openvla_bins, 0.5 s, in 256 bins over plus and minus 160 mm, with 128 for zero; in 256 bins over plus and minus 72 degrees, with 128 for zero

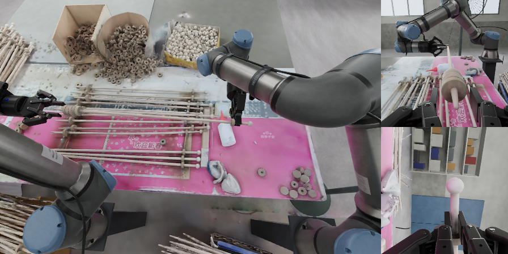R 173 -18 645, -7 90 -43, 8 -42 -90, 10. L -464 -63 624, 100 7 4, -5 90 -43, 40. Camera 748, -4 -43 -90

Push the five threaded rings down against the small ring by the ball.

128 128 128 128 128 128 0 129 129 129 129 103 140 59
